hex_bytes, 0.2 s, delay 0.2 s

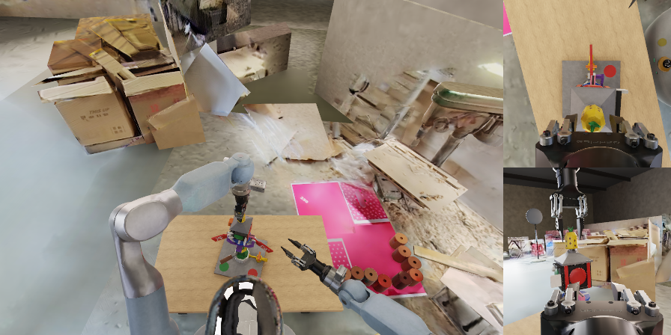R 167 976 467, -75 3 66, 66 6 75, 48. L -19 908 558, 2 100 0, -25 1 -97, 47. Camera 1676, 2 74 68, 100 -2 0

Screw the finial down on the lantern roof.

8008008008008008008A18088027FA7FA813817DAD
